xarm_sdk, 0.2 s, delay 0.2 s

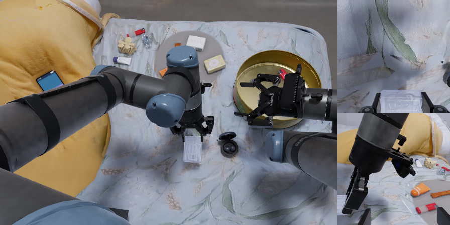R 411 -128 204, 22 88 -42, 97 -15 20, 87. L 320 -10 84, -30 -13 -94, 5 -99 12, 56. Camera 76 -7 802, 41 11 -90, 12 -99 -6
right.set_servo_cartesian([410.9, -128.1, 204.4, 154.4, -62.2, 104.1])
right.set_gripper_position(841)
left.set_servo_cartesian([320.5, -9.7, 84.1, 172.5, 18.0, 0.8])
left.set_gripper_position(545)

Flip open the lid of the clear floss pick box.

right.set_servo_cartesian([411.0, -128.2, 204.2, 154.5, -62.2, 104.0])
right.set_gripper_position(849)
left.set_servo_cartesian([444.9, -29.5, 158.4, 164.4, 21.0, 4.8])
left.set_gripper_position(155)
